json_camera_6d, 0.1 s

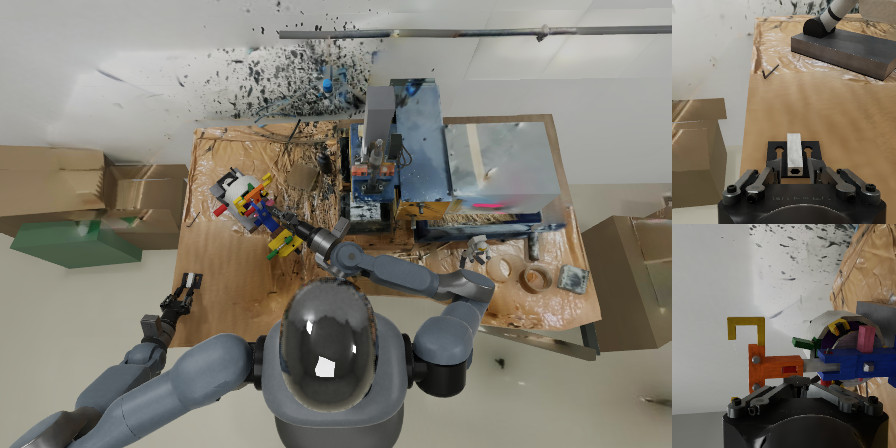R -202 -49 1122, -81 -49 33, 12 42 90, 0. L -499 209 1281, 8 -56 83, 100 6 -5, 29. Camera 1283, -1 -36 -93
{"right": {"position": [-0.202, -0.049, 1.122], "rotation": [0.581, -0.762, 0.284, 0.116, 0.424, 0.898], "gripper": 0.000}, "left": {"position": [-0.499, 0.209, 1.281], "rotation": [0.024, -0.827, -0.562, 0.996, 0.065, -0.054], "gripper": 0.029}}

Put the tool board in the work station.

{"right": {"position": [-0.202, -0.049, 1.122], "rotation": [0.582, -0.762, 0.284, 0.117, 0.423, 0.898], "gripper": 0.000}, "left": {"position": [-0.499, 0.209, 1.282], "rotation": [0.020, -0.827, -0.561, 0.997, 0.058, -0.050], "gripper": 0.000}}
